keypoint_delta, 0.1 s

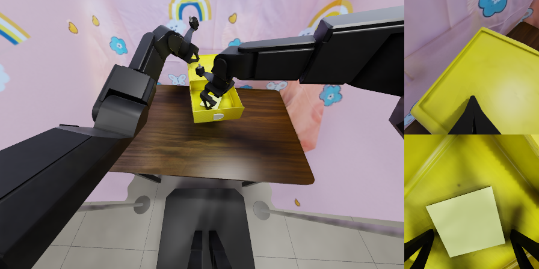R 53 346 373, -12 99 11, 61 -1 79, 98. L -22 279 573, 58 63 51, 66 1 -75, 0. Base. Camera 512, 0 86 50, 100 0 0

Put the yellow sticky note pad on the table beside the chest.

R500501500497500495502501502 L501514498499503496499504496 B500500500
